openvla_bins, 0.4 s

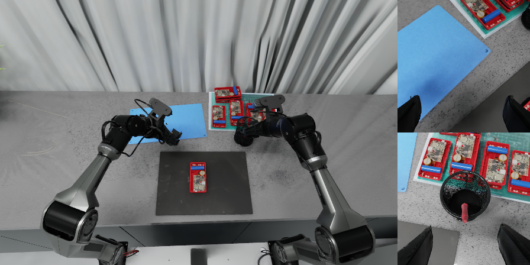R 210 -21 772, -14 -5 99, 98 -17 13, 60. L -104 -13 820, 43 -3 90, 78 51 -36, 80. Camera 821, 2 -56 -83

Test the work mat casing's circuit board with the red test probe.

128 128 128 129 127 129 153 128 128 128 128 128 128 203
